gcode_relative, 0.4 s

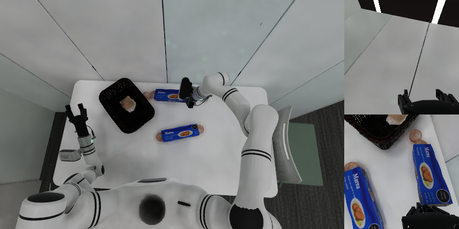R 443 -126 92, 9 26 -96, 99 -16 6, 2. L 342 382 269, 83 18 52, -1 -94 34, 62. Camera 122 -55 958, 28 2 -96, 3 -100 -1

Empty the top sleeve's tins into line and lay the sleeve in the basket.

T1 G91 G1 X-1.2 Y-5.1 Z1.1 A-0.6 B-0.1 C-0.2 S0.0
